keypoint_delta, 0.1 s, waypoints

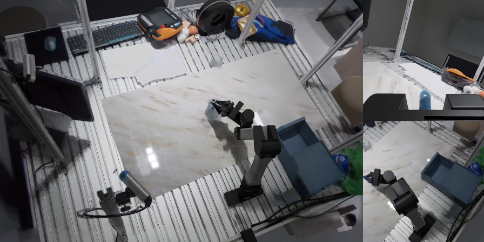R 351 1257 730, -83 -9 55, 55 -30 78, 12. Camera 1399, 13 89 43, 99 -14 0

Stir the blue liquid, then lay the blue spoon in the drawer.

R500495501509495512495502492
